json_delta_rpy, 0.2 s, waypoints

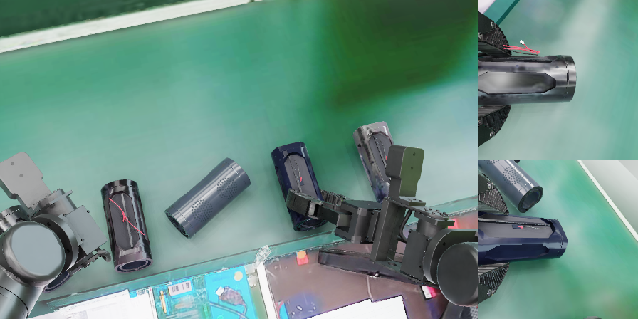R 473 -193 39, 67 42 -61, -3 -81 -58, 61. L 493 249 40, 21 39 -89, 46 -85 -27, 61. Camera 156 15 976, 40 -12 -91, -28 -96 0

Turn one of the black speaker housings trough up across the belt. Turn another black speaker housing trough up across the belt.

{"right": {"position": {"x": 3.6, "y": 0.1, "z": 3.4}, "rotation": {"roll": -0.7, "pitch": -0.5, "yaw": 0.0}, "grip": 0.40}, "left": {"position": {"x": 1.4, "y": -0.7, "z": -0.2}, "rotation": {"roll": 0.5, "pitch": 0.2, "yaw": 0.1}, "grip": 0.40}}
